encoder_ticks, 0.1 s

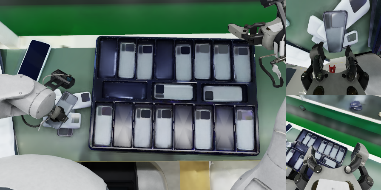R joints -77 -46 124 -106 -22 -28 80, 456 -442 329, 76 32 -57, 39 -92 0, 121. L joints 18 -57 10 -111 15 52 -73, 255 114 57, -5 9 -99, -49 -87 -6, 64. Camera 151 -196 900, 19 3 -98, 0 -100 -3
1175,1522,3455,837,1793,1731,2960,121,2251,1399,2165,790,2220,2636,1219,64

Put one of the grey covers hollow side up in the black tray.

1175,1522,3455,837,1793,1731,2960,121,2242,1392,2192,799,2192,2638,1254,64
